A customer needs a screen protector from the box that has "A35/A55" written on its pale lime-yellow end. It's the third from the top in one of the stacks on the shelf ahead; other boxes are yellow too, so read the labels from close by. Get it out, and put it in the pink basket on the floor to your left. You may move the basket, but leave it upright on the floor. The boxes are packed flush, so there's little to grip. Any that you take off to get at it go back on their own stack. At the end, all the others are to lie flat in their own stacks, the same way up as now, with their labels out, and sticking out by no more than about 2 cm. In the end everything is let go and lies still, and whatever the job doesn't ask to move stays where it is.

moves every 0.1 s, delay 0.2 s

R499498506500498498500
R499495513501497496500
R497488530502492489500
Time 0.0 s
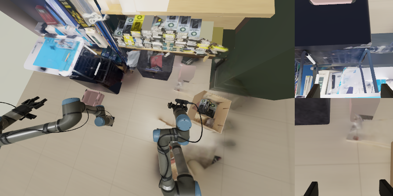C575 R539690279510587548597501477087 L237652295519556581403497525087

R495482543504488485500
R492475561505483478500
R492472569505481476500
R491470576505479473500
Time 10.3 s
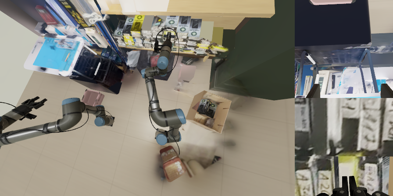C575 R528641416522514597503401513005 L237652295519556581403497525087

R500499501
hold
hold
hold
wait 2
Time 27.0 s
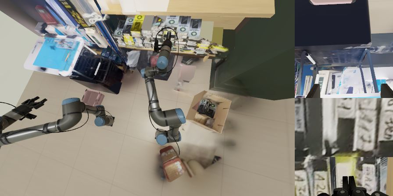C575 R528640417523512596503401512004 L237652295519556581403497525087

R500499501
hold
R500500501
R500500501
R500499501
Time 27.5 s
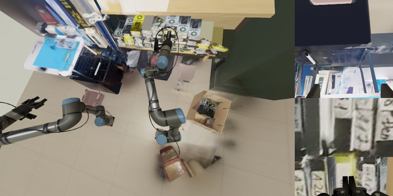C575 R528639417523512596503401512004 L237652295519556581403497525087

hold
R500500501
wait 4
R500501501500499500514
R500501501500499500506
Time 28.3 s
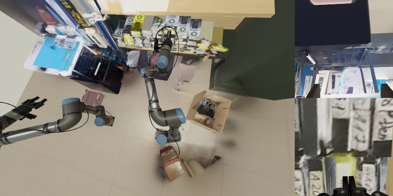C575 R528638417523512596503401512004 L237652295519556581403497525087

R500501501500500500505
R500500500
R500500500500500500506
R501502499500500500506
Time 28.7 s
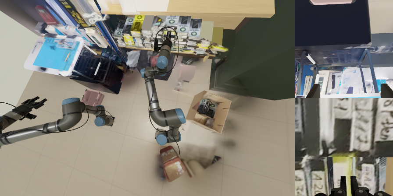C575 R528639416524512596503401512009 L237652295519556581403497525087

R501500499500500500506
hold
hold
R501498499
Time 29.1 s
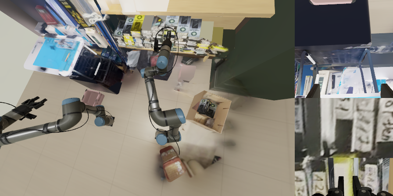C575 R528640417523513596503401512016 L237652295519556581403497525087

R501498499
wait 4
R499500500500500500495
R499500500500500500495
R499501500501500500491
R499502500
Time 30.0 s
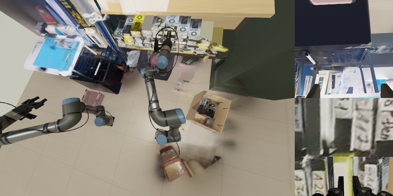C575 R528639416523512596503401512013 L237652295519556581403497525087

R499503500
R499504500
R499503500
R499503500
